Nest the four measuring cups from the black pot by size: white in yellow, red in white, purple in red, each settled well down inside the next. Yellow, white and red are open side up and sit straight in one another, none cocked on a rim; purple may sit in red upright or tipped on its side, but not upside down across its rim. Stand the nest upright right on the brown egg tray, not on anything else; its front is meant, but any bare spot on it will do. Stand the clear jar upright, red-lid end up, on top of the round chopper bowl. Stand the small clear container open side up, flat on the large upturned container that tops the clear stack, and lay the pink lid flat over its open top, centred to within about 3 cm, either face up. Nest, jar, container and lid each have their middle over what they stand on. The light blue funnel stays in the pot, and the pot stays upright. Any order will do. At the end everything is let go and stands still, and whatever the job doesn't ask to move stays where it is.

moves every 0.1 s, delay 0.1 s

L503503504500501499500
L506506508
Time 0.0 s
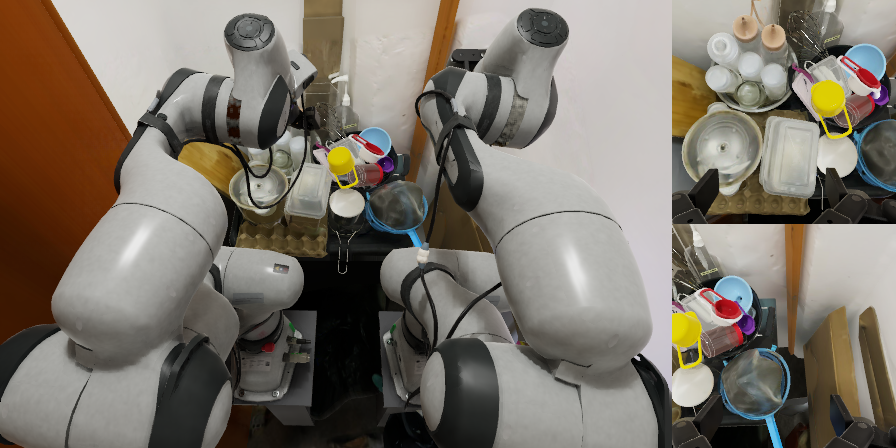C553 R566626417502586550600501494090e543585267 L469627421502587549600500496090e443584272

L516515520502503496500
L525523531503504493500
L536534542503506490500
L544541548503507488500
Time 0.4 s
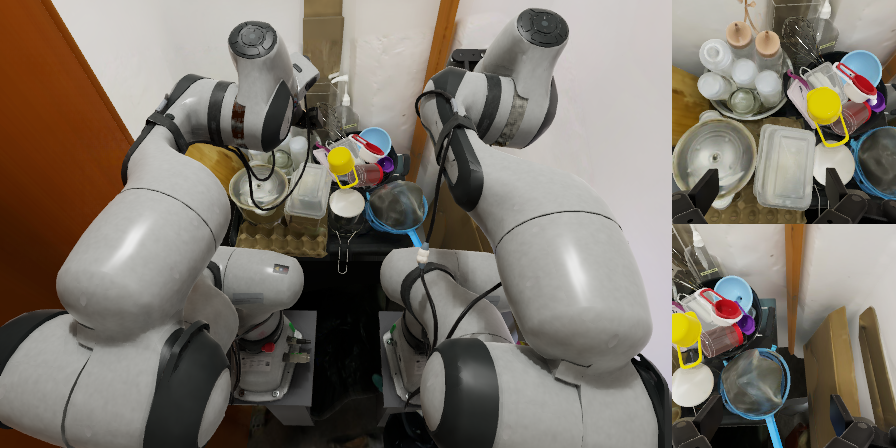C553 R566626417502586550600501494090e543585267 L472631426505585552600497495090e442580276

L547545552502509488500
L547546554501510489500
L543548554499514492500
L541549555497517494500
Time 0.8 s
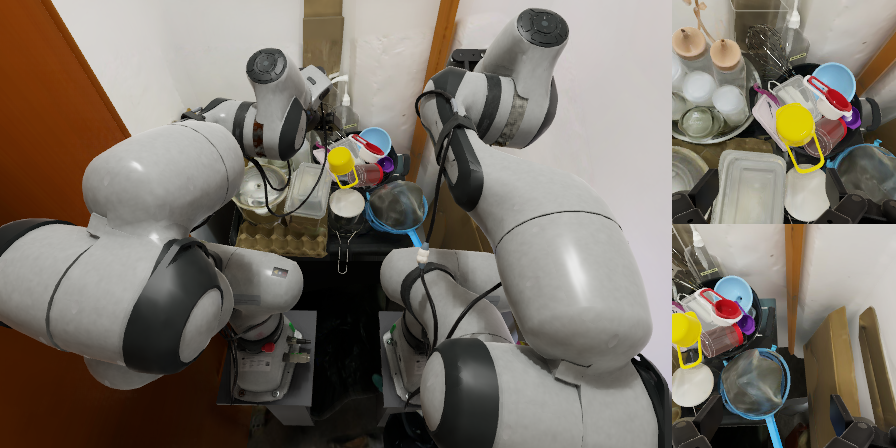C553 R566626417502586550600501494090e543585267 L483642438516582555599489488090e441569290

L535551556493525500500
L531553557490531505500
L522552554487537512500
L516550549485541517500
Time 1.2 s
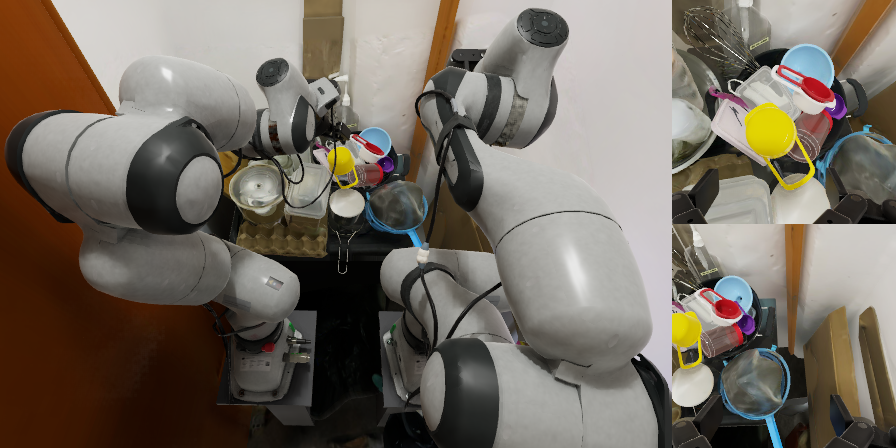C553 R566626417502586550600501494090e543585267 L494660452530586542592487462090e441558323

L511543542485540519500
L509536537486537517500
L508526529490529513500
L506518523493521509500
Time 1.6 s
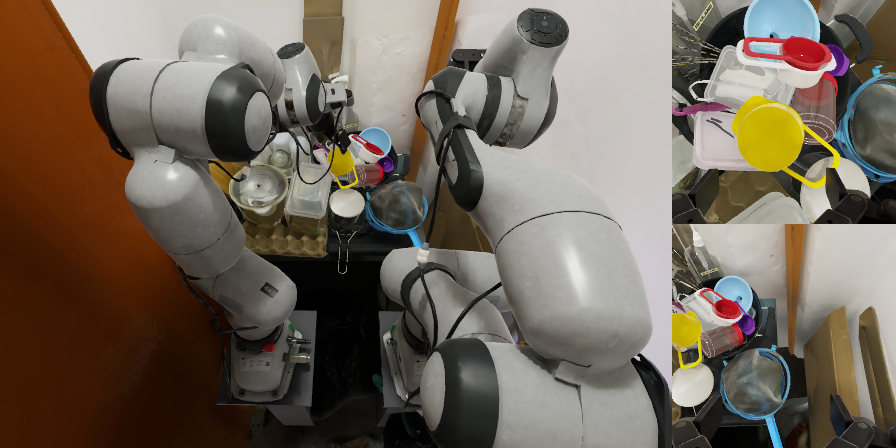C553 R566626417502586550600501494090e543585267 L496675462524596517572494431090e451558347

L504508515496513505500
L502500509498508503500
L501495504499504501500
L500493502
